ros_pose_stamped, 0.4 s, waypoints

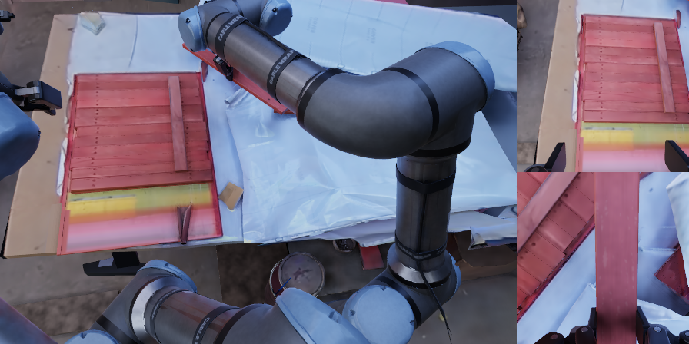R 682 -80 198, 2 -1 -100, 65 -76 2, 36. L 374 312 428, 47 -2 -88, 2 -100 3, 87. Camera -73 47 908, 51 -17 -84, -17 -98 9
right_pose: {position: {x: 0.6821, y: -0.0803, z: 0.1977}, orientation: {x: 0.938, y: 0.345, z: 0.010, w: 0.007}}
right_gripper: {position: 0.0356}
left_pose: {position: {x: 0.3738, y: 0.3122, z: 0.4276}, orientation: {x: 0.970, y: 0.011, z: 0.241, w: 0.012}}
left_gripper: {position: 0.0873}

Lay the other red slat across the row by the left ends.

right_pose: {position: {x: 0.7073, y: 0.1154, z: 0.1511}, orientation: {x: 0.984, y: 0.176, z: 0.011, w: -0.009}}
right_gripper: {position: 0.0001}
